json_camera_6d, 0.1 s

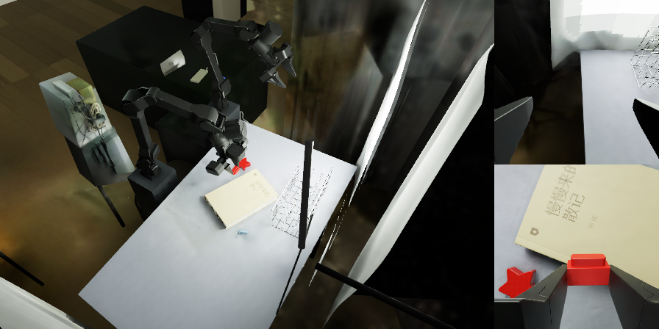R -49 14 1194, 33 70 63, -58 68 -45, 27. L 164 -336 1257, 66 72 21, -53 65 -54, 86. Camera 1033, 0 -65 -76
{"right": {"position": [-0.049, 0.014, 1.194], "rotation": [0.746, 0.218, -0.629, -0.579, 0.679, -0.452], "gripper": 0.027}, "left": {"position": [0.164, -0.336, 1.257], "rotation": [0.528, -0.247, -0.812, -0.532, 0.649, -0.543], "gripper": 0.086}}

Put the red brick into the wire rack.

{"right": {"position": [-0.012, 0.019, 1.149], "rotation": [0.714, 0.095, -0.694, -0.547, 0.695, -0.467], "gripper": 0.000}, "left": {"position": [0.164, -0.337, 1.257], "rotation": [0.528, -0.247, -0.812, -0.532, 0.649, -0.544], "gripper": 0.086}}
